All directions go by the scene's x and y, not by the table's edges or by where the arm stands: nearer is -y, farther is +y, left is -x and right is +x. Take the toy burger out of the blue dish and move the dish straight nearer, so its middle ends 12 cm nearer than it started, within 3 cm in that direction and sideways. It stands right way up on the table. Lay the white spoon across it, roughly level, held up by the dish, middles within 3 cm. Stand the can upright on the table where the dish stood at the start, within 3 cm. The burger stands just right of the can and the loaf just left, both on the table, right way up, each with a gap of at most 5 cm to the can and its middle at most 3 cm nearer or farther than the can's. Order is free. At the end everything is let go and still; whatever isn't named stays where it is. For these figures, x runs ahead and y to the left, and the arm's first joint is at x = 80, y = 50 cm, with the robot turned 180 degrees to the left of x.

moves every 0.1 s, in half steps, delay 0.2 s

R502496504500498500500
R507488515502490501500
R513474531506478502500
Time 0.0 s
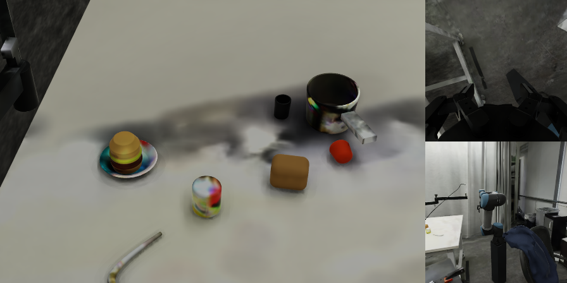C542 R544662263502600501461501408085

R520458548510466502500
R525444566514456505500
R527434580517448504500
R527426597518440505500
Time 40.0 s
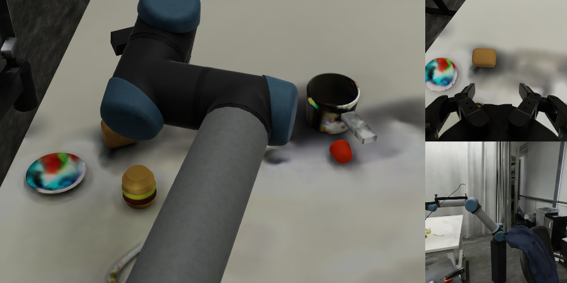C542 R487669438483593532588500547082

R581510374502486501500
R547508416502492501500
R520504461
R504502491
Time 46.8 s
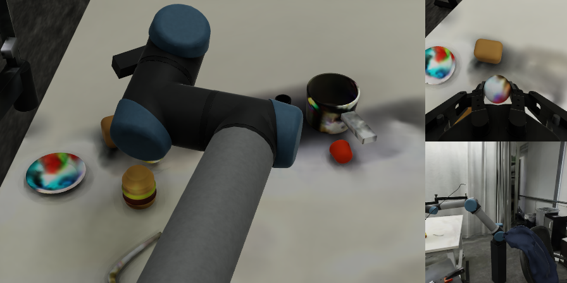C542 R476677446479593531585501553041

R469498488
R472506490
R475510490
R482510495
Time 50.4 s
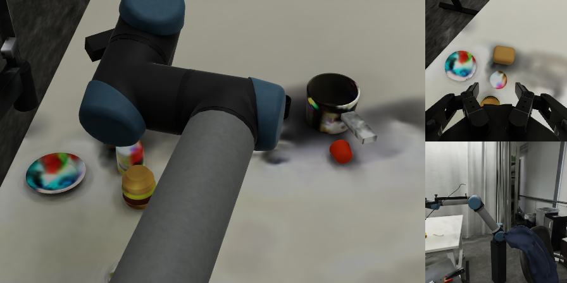C542 R470664440480593531585501553068

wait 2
R501500498500498500500
R502500497500494497500
R503502495498488496500
R503504492497484493500
R504508488496478495500
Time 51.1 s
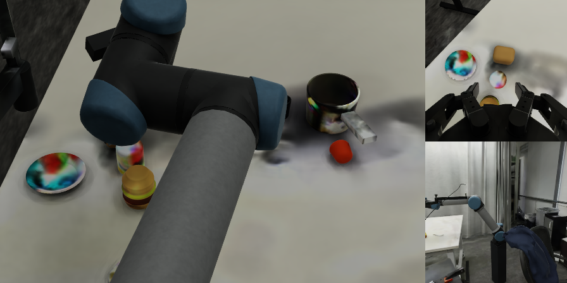C542 R470664440480593530583500556068

R506512485496472492500
R507512483493466493500
R508514481492462490500
R508516479491458491500
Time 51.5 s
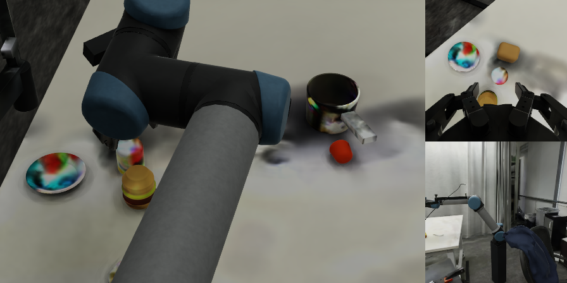C542 R471664437479595525572497569068

R508516474491454491500
R510516472490450493500
R511514471492448494500
R510514468491446496500
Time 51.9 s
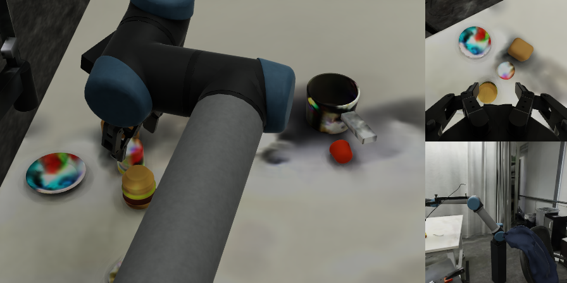C542 R472665432479597515550498587068

R510514465491444499500
R509512462490442500500
R509510462492440501500
R509508460490440503500
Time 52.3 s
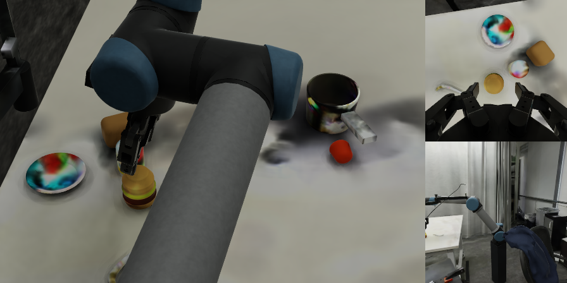C542 R474665426477597502516502599068

R509508460491440506500
R507506459490442508500
R506504460491444509500
R506502460493446510500
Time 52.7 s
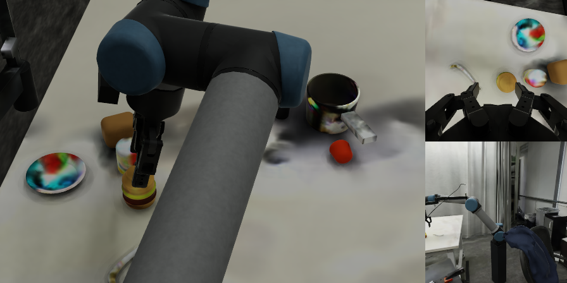C542 R475665417476596487474507596068

R508500461494448513500
R506500463492450514500
R505500465492454514500
R505500469495458514500
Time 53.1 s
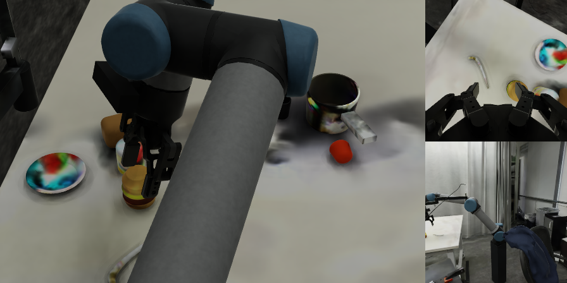C542 R476663411474594477447506585068

R505500472495464514500
R506500475496468512500
R503502478495472511500
R503502482496478509500
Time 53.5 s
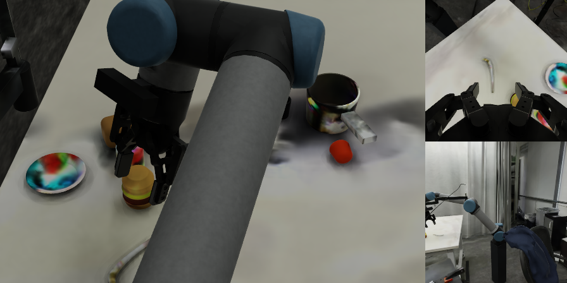C542 R476661404473591468426502568068

R502502487497484508500
R503504492498490503500
R502506497
R500506500
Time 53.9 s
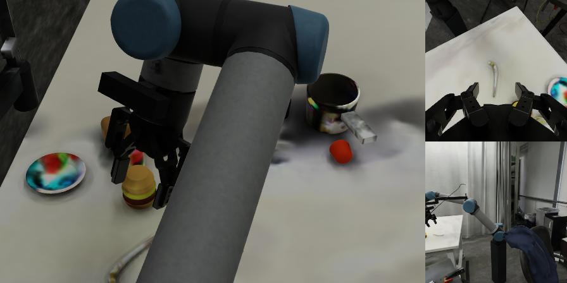C542 R477660402473589464420500560068

R500508500
R500508500
R500508500
R497508500
R497506500
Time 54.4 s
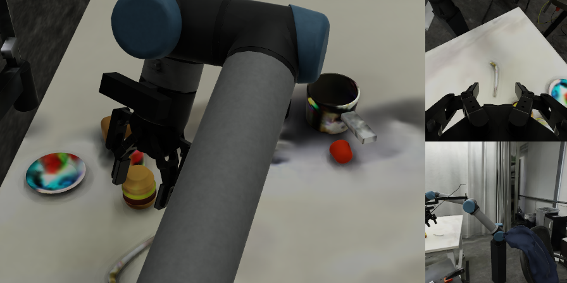C542 R477661402473589464420500560068

R498504499
hold
hold
hold
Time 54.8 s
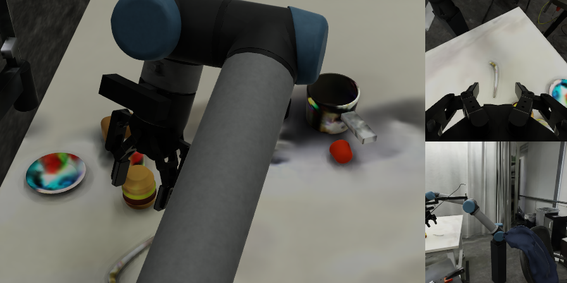C542 R477661402473589463420500560068

hold
R498510499500500500477
R498522496500500500477
R496530492500500500479
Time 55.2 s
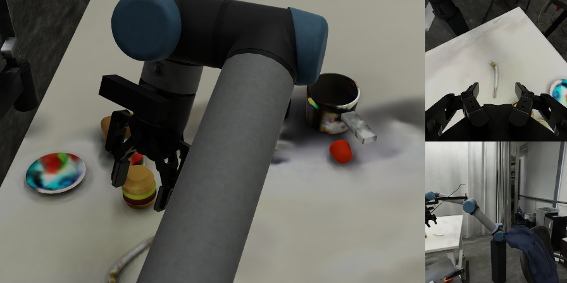C542 R477662402473589463420500560066

R495526489502500501494
R494524488
R492522487
R492522487
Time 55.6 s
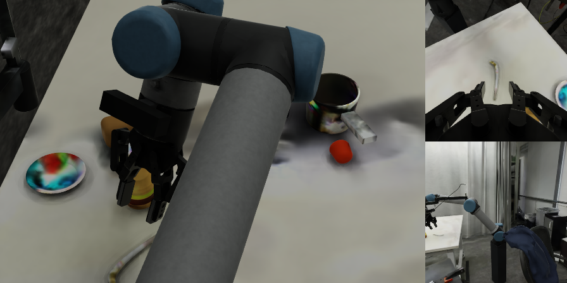C542 R476668401473589463420500560045

R491522489
R489522488
R489522488
R488522486500498500500
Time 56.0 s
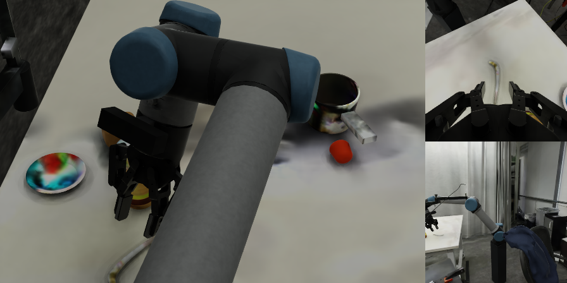C542 R474674398473589463420500560045

R489522488
R489522488
R489522488
R489522488
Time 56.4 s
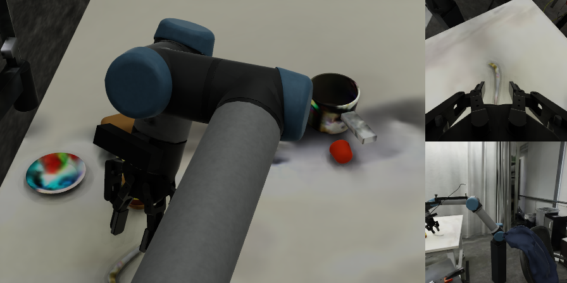C542 R473679396473589462419500559045

R489522488
R490516490
R490512493
R493504495
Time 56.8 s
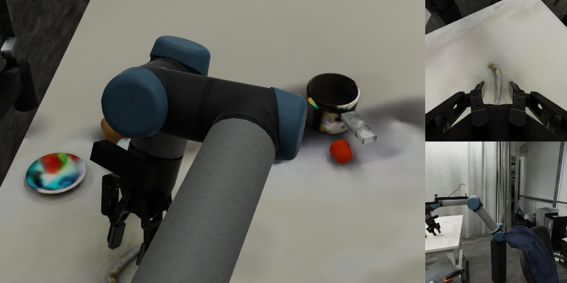C542 R472684394473589462419500559045

R495500497
R497496498503500500460
R497496498503500500460
R497496498500500500460
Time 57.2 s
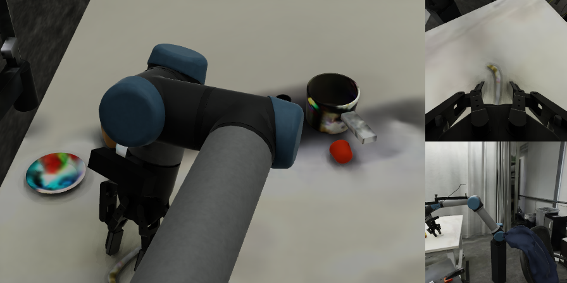C542 R471685394473589463419500559036

R500498497500500500471
R500500500500500500485
R500500500500500500491
R500502500500500500491
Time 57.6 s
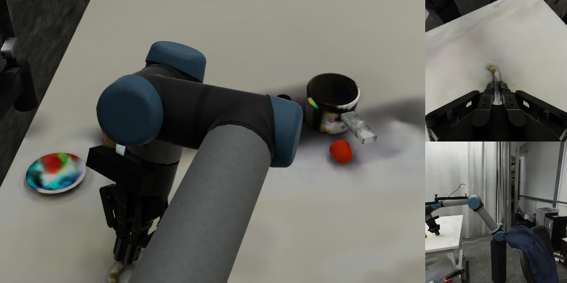C542 R471684394473589464419500559009

R500502500500500500491
R500500500
hold
hold
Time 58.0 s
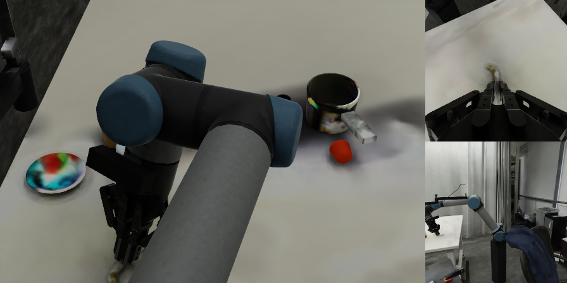C542 R471684394473589464419500559009

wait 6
R500488497
R498478496
R497468498
R496466502
R497464505
R495464507
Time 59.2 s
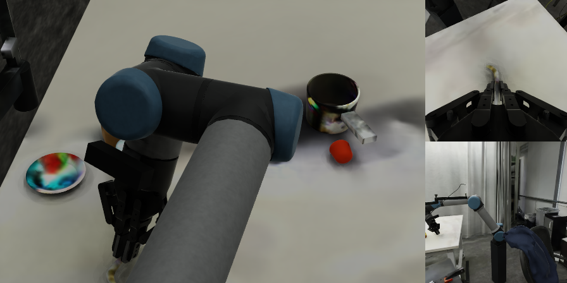C542 R470680394473589463419500559009

R494466508
R494468508
R494470508
R494470508
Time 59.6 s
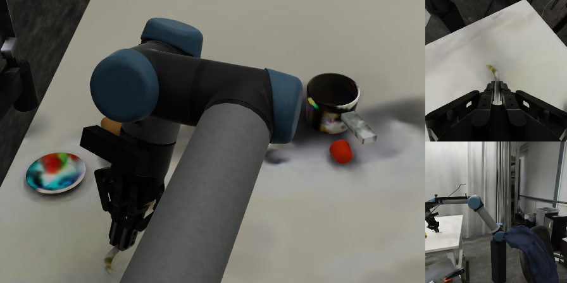C542 R470674394474589464419500559009

R494470508
R494470508
R494472508
R494472508
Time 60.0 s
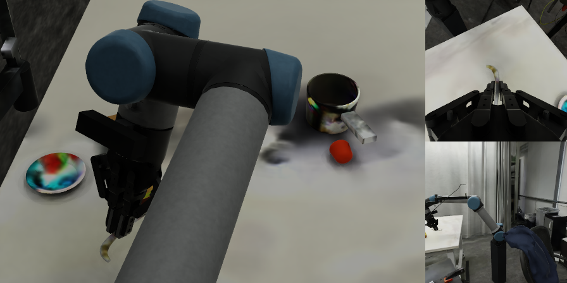C542 R469669395474589464419500559009

R493472507
R493472507
R494482505
R497492505
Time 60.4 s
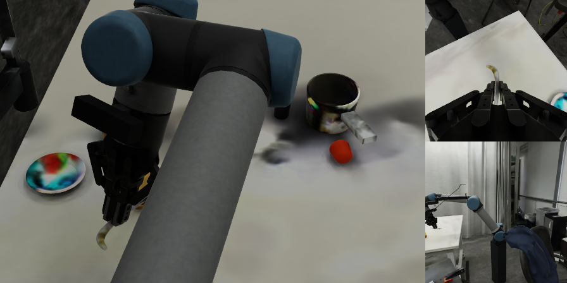C542 R468663396474589464419500559009

hold
hold
hold
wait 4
R498502506500502500491
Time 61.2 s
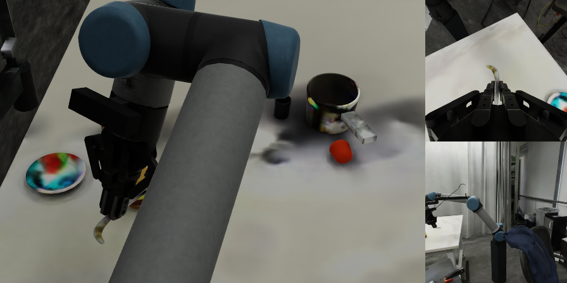C542 R468662397473589464419500559009

R493502517501510498491
R485506536502520497491
R475508553503530495491
R467510567503536495491
R460510577503542495491
R456510587503548495491
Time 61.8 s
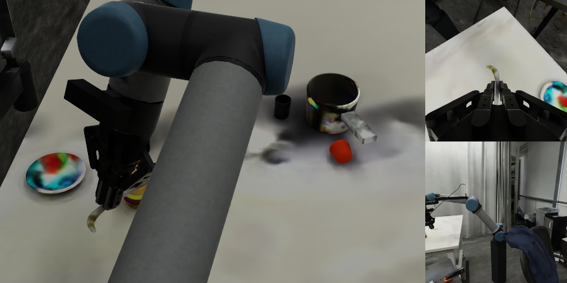C542 R464664405470591470430501571009

R450510592504552498491
R447508593503554500491
R445506589500552503491
R447506583499550504491
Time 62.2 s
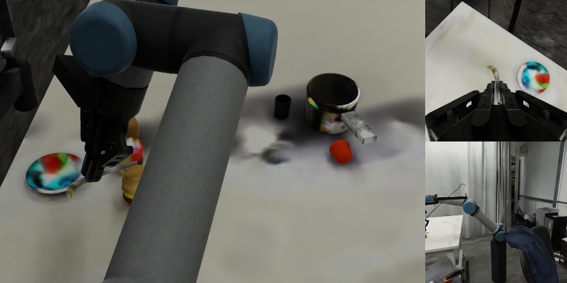C542 R455665422464592482456500590009

R450504575500544507491
R454504566500540507491
R460500553498532506491
R470502540497526505491
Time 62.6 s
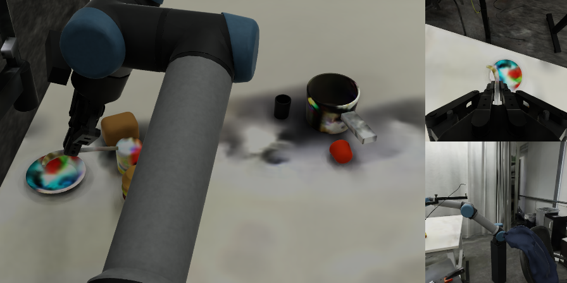C542 R445666437457590495486500599009

R481500523498516503491
R492502511499506502491
hold
hold
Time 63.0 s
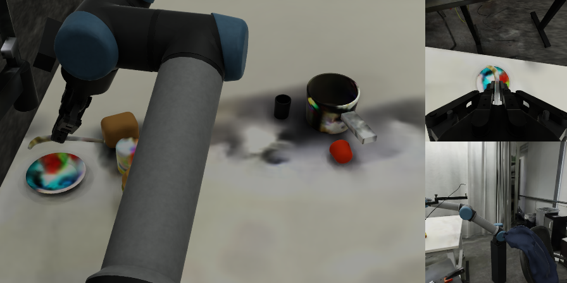C542 R442666441455589497496501600009

hold
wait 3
R495506497
R489516495
R483520493
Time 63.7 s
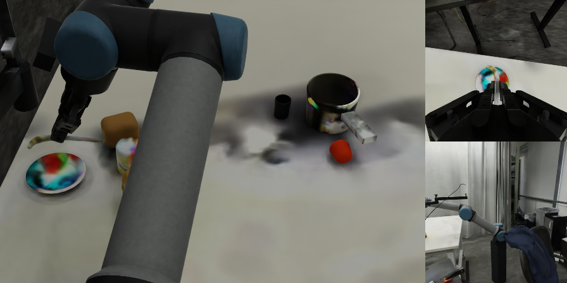C542 R441667441455589497495501600009

R482520495
R483518493
R483518493
R483516493
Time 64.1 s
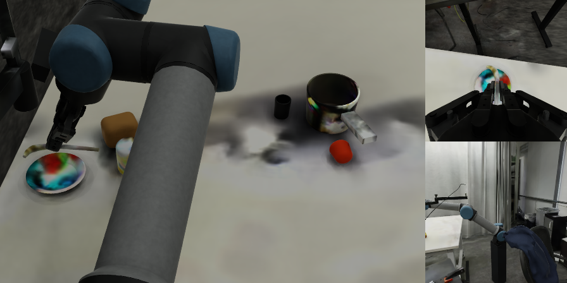C542 R438672440455589497495501600009

R483516493
R489506495
R492508497
R494508498
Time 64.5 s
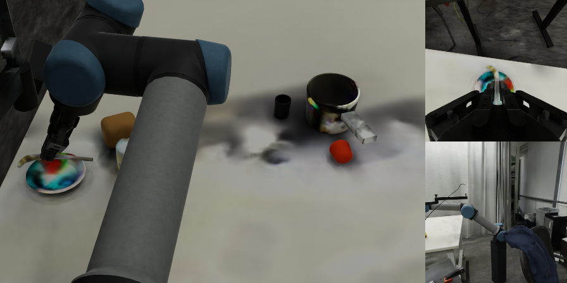C542 R436676439455589497495501600009

R492510497
R495506497
R497506498
R497506498
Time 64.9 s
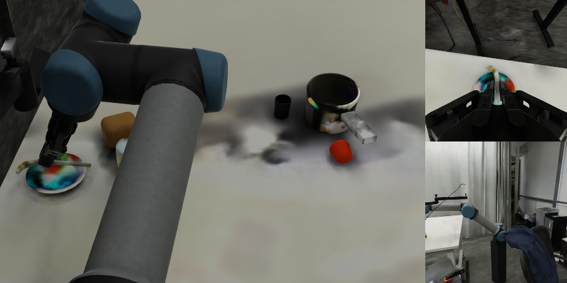C542 R435678439455589497495501600009

hold
R497496498
R498494499
R498494499
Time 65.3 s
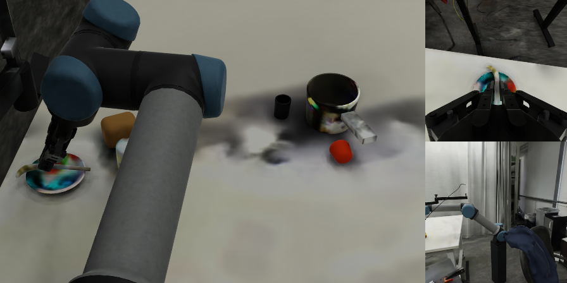C542 R435680439455589497495501600009

R498492499
R498492499502502501522
R500496500502500501522
R500498500502500501522
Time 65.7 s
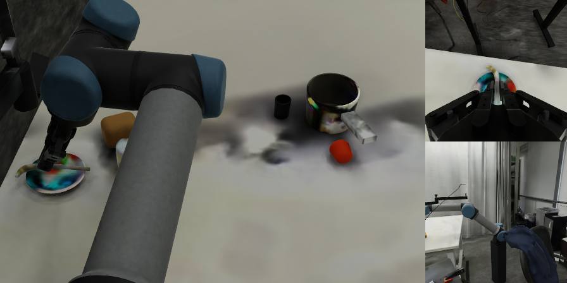C542 R434680439455589497495501600009

R503498500500500500512
R507494500
R512484501
R513478502501500498540
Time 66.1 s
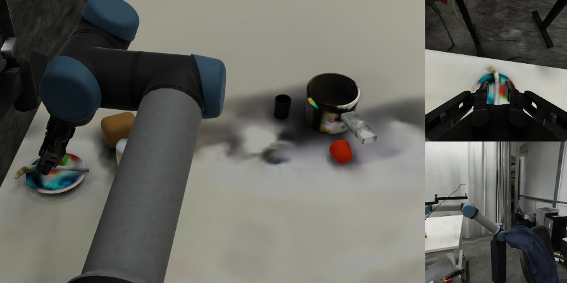C542 R434679438454589497496501600031

R513480502500500500540
R515480503500500500540
R515478503500500500540
R510490502500500500529
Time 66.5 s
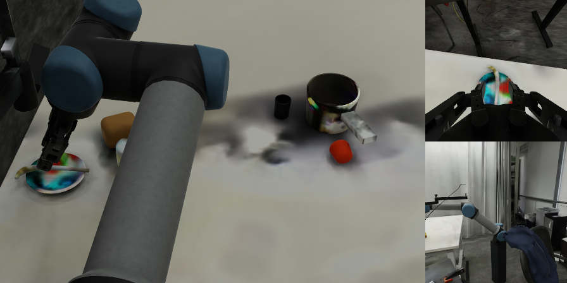C542 R436674438454589498496500600056

R508500503500500500518
R506508502500500500506
R506508502
R504508501
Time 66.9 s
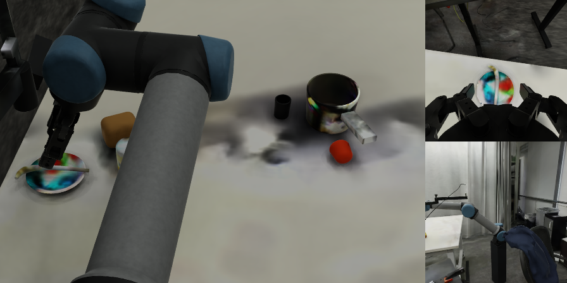C542 R437672439454589498496500600085

R503504502
R502504501
R502504501
hold
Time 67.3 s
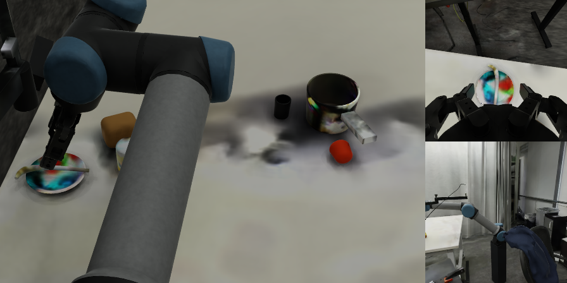C542 R437673439454589498496500600085

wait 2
R504498501498502499500
R516492499500510497500
R534484497498522496500
R552474492497536493500
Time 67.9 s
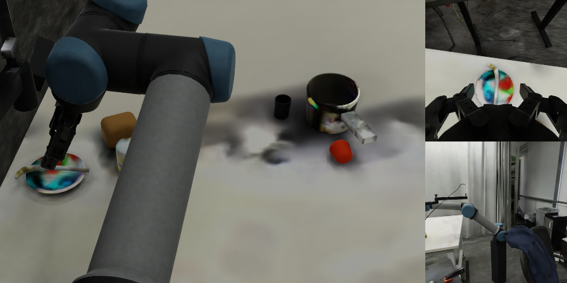C542 R438673439455589498497501600085

R567462488497546493500
R575454480499554492500
R583450475497558493500
R586448468497564493500
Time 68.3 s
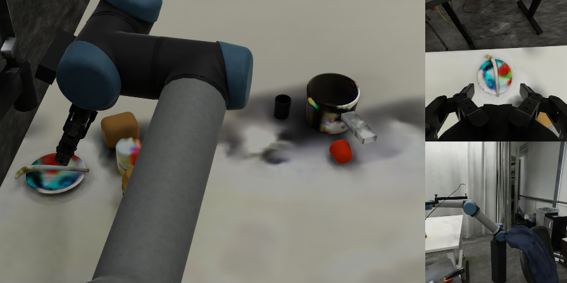C542 R449668437460591508523502597085

R587450463501566496500
R584452456502566497500
R580454456504564498500
R571458455503560500500
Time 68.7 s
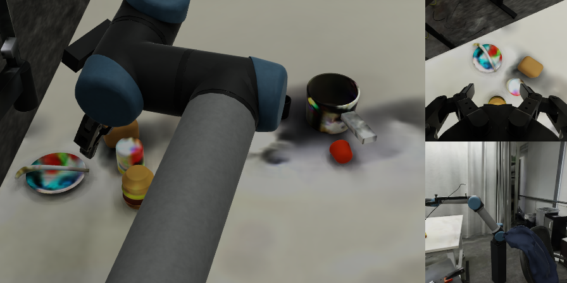C542 R465660431469592522560501580085

R561464455504554501500
R549468461503544502500
R537476468503534502500
R522482479503522502500
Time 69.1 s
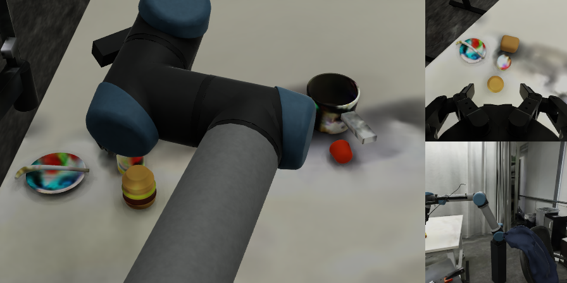C542 R477654424478592533584500554085

R510490490503510500500
R502494497
R498496499
R497496498
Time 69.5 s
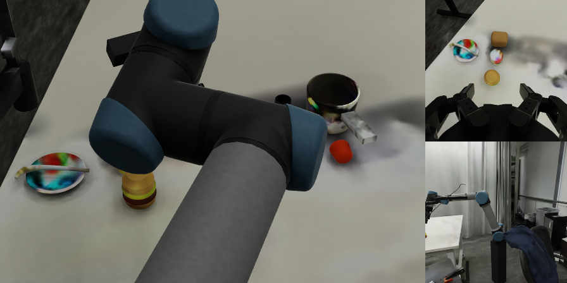C542 R480653421481591536589500546085

R497494498
R497496498
R498496499
hold
hold
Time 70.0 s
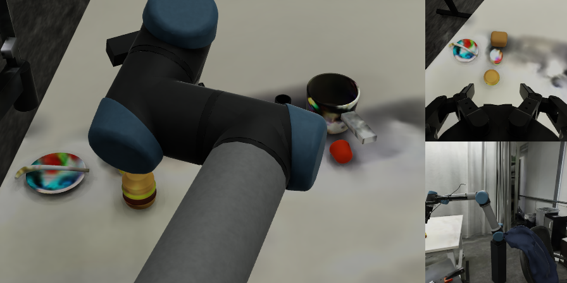C542 R480653421481591536589500546085

hold
hold
hold
hold
